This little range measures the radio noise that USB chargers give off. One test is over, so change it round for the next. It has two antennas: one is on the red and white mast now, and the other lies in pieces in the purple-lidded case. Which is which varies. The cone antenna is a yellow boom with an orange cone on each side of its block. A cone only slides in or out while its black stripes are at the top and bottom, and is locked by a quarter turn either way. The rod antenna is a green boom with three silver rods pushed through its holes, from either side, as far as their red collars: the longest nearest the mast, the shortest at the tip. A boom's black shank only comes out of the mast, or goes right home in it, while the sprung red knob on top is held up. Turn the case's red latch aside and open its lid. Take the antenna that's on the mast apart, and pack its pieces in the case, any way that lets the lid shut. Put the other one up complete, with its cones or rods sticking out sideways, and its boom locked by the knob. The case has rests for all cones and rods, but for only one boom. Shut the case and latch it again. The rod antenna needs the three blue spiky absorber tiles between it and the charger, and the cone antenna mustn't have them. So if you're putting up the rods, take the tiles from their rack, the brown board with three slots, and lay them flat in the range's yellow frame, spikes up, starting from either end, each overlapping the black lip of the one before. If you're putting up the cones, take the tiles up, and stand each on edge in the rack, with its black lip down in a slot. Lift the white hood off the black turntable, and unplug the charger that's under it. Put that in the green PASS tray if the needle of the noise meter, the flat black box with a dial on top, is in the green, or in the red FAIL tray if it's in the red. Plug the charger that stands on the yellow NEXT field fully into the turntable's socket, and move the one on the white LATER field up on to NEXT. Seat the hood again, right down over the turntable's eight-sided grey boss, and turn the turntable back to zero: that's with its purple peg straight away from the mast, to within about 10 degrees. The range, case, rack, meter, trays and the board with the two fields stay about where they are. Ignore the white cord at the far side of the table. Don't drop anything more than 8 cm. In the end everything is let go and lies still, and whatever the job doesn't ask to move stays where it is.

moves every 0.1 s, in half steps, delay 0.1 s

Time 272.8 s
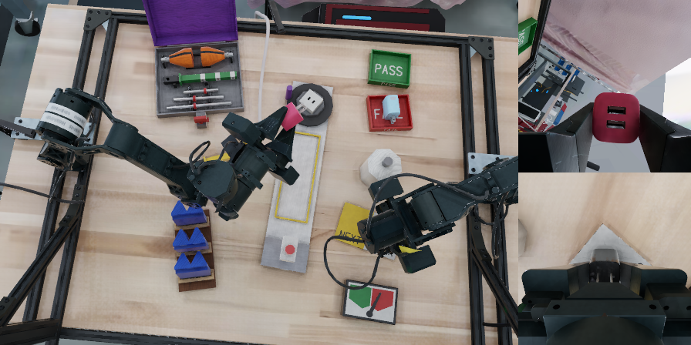C574 R573735286500600498534498406030 L518684330559494581450419530032

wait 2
R489494503
R478490505
R473488507
R474490505
R474490505
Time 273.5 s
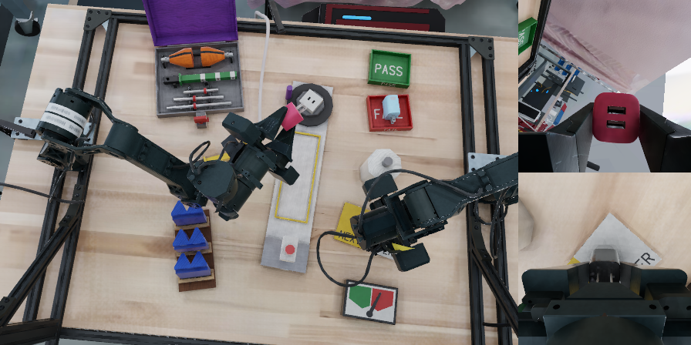C574 R569734287500600498534498406030 L518684330559494581450419530032

R475490506
R478490505
R481496505
R484504504
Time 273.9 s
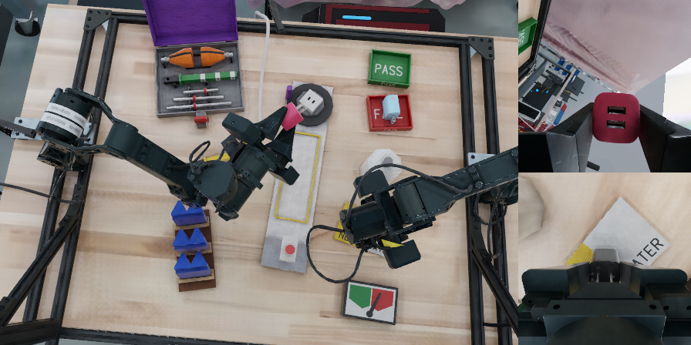C574 R564732288500600498534498406030 L518684330559494581450419530032

R485506502
R485504502
R485502502
R487502502
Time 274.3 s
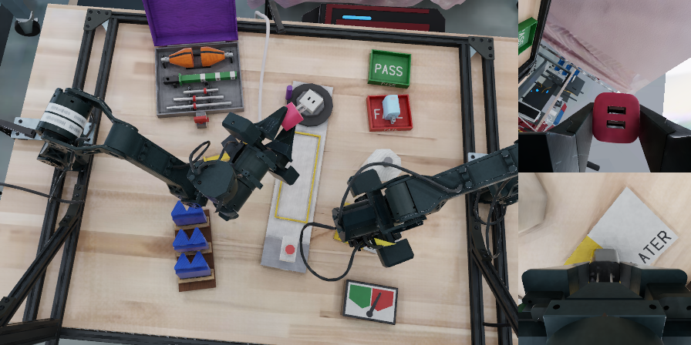C574 R561733289501600498534498406030 L518684330559494581450419530032

R489502503
R489502503
R489502503
R490502501
